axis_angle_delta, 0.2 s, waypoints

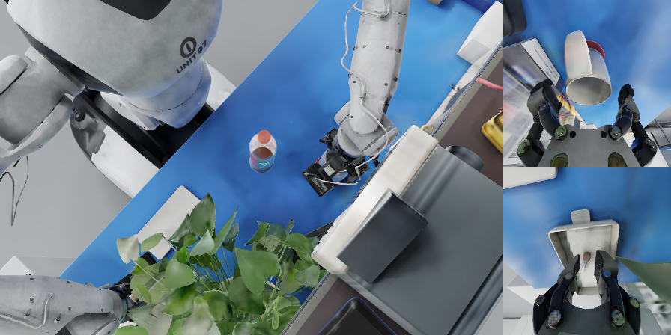R 268 -438 20, 1 9 -100, 99 -12 0, 25. L 430 142 95, 1 0 -100, -98 19 -1, 108. Camera 432 -190 1050, -15 18 -97, 76 65 0

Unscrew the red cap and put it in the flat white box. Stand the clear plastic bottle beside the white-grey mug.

right position: 0.1 -0.1 0.0; rotation: -0.76 0.28 0.58 0.1; gripper: 2.6
left position: -0.1 0.0 -0.2; rotation: 0.43 0.89 0.13 0.1; gripper: 11.0
